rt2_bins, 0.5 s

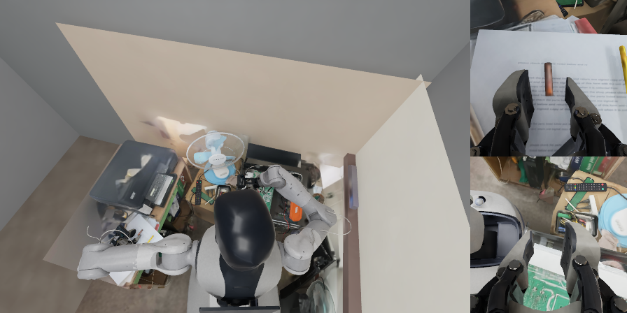R 361 -12 282, -3 78 -62, 100 3 0, 29. L 149 570 139, 72 -49 -50, -56 -83 0, 34. Camera -111 16 1399, 53 -1 -85, -1 -100 0

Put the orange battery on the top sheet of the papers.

0 128 128 128 128 128 128 195 124 130 155 128 128 128 184
